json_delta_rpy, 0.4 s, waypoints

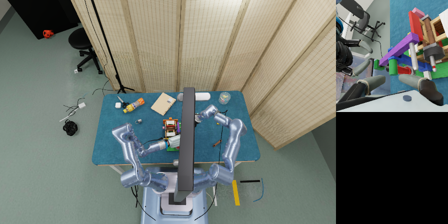R 395 -81 190, -54 65 -53, 69 -1 -72, 22, tips -6 74 132, -4 120 140, -12 86 85, -30 86 81, -49 91 78. L 322 -19 195, 70 -10 -70, -3 -99 10, 18, tips -8 73 133, -6 117 140, 5 86 85, 23 87 81, 41 93 78. Camera -154 43 1403, 49 1 -87, -1 -100 -1

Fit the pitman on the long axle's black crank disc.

{"right": {"position": {"x": -15.7, "y": -115.6, "z": -39.5}, "rotation": {"roll": -11.4, "pitch": -17.5, "yaw": 18.9}, "grip": 0.29, "thumb": {"thumb_x": 0.0, "thumb_y": -0.4, "thumb_z": 0.1}, "index": {"index_x": 0.0, "index_y": 0.2, "index_z": 0.1}, "ring": {"ring_x": 0.0, "ring_y": 0.0, "ring_z": 0.1}, "little": {"little_x": 0.0, "little_y": 0.0, "little_z": -0.1}}, "left": {"position": {"x": 13.1, "y": 145.9, "z": 33.0}, "rotation": {"roll": -7.7, "pitch": 12.5, "yaw": 22.3}, "grip": 0.25, "thumb": {"thumb_x": 0.0, "thumb_y": 0.5, "thumb_z": -0.2}, "index": {"index_x": 0.0, "index_y": -0.3, "index_z": -0.1}, "middle": {"middle_x": 0.0, "middle_y": 0.0, "middle_z": 0.2}}}
